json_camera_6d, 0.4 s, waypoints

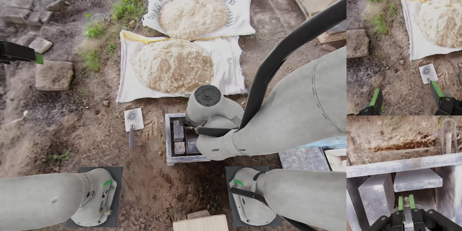R 89 51 694, -1 31 95, 100 -5 3, 13. L -411 -154 384, 0 -16 99, 100 -1 0, 87. Camera 806, 0 -36 -93
{"right": {"position": [0.089, 0.051, 0.694], "rotation": [-0.059, -0.949, 0.309, 0.998, -0.053, 0.027], "gripper": 0.013}, "left": {"position": [-0.411, -0.154, 0.384], "rotation": [-0.014, -0.987, -0.158, 1.000, -0.014, -0.003], "gripper": 0.087}}

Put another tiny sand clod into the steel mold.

{"right": {"position": [0.090, 0.051, 0.693], "rotation": [-0.051, -0.950, 0.309, 0.999, -0.046, 0.023], "gripper": 0.031}, "left": {"position": [-0.411, -0.154, 0.384], "rotation": [-0.014, -0.987, -0.158, 1.000, -0.014, -0.003], "gripper": 0.087}}
